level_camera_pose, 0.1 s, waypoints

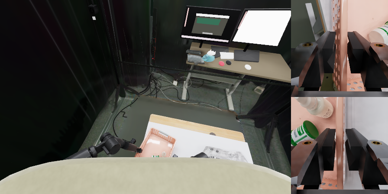R 141 917 222, -11 95 29, 85 24 -47, 12. L -51 918 303, 45 89 12, 82 -36 -44, 14. Base. Camera 988, 0 75 66, 100 1 0
R535729305489595529585524453012 L487730326545589512582464456014 B500500500

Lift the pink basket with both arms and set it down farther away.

R535729306489595529585524453000 L487730326545589512582464456001
